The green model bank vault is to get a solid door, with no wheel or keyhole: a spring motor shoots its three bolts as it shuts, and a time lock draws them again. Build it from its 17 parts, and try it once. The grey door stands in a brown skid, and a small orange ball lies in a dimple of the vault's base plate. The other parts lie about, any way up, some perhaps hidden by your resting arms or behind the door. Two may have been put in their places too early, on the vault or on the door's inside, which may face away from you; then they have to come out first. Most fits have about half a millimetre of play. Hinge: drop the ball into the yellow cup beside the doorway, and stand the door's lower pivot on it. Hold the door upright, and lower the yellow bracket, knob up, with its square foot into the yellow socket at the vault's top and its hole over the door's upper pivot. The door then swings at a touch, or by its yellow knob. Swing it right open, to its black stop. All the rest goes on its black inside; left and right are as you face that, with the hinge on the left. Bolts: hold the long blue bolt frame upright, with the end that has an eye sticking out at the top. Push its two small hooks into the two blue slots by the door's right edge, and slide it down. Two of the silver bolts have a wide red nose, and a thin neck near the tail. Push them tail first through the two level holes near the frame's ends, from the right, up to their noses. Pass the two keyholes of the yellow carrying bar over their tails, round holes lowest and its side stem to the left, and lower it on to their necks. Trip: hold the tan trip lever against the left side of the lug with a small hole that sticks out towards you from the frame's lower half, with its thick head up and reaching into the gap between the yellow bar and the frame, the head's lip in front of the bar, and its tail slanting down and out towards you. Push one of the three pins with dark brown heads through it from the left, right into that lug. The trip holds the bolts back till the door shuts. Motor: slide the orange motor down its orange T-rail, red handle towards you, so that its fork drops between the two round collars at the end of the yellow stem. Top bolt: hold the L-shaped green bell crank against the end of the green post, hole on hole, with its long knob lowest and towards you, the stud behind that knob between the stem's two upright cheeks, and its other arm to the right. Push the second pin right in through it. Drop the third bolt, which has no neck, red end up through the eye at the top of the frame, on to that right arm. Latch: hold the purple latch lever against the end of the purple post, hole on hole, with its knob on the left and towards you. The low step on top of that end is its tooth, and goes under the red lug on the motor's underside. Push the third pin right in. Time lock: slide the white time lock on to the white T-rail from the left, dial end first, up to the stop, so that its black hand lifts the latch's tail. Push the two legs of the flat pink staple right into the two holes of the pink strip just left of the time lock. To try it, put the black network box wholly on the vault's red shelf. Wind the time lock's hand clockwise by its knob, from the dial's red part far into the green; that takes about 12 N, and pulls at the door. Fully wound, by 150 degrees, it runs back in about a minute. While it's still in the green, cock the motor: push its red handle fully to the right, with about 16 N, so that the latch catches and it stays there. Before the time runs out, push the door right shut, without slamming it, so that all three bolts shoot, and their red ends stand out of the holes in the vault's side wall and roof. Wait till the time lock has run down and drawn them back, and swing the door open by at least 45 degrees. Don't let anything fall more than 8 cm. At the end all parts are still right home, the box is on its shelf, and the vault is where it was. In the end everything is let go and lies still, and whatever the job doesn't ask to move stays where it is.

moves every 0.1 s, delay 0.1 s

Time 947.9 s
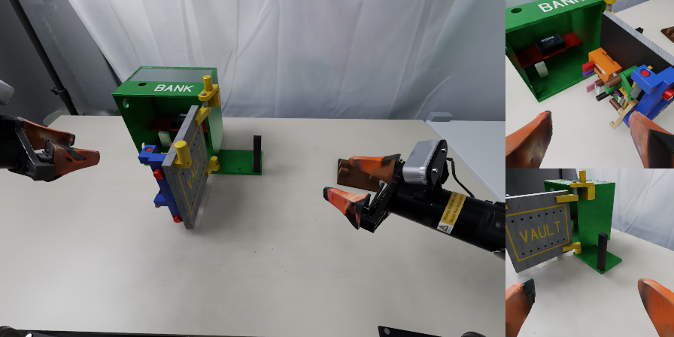C544 R540573324430523567570502572099 L430562329547557567581502442069

L502500500
L502500500
L502500500
L502500500
L502500500
L502500500
L502500500
hold
